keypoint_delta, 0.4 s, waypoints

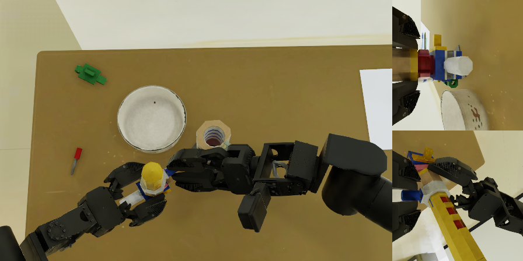R -39 950 181, -90 44 5, -33 -75 58, 17. L -88 1004 164, 69 54 48, -52 -9 85, 48. Camera 1156, 0 96 27, 100 0 0

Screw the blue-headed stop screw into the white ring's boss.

R500500500495488509506513489 L500501499519499471473496546
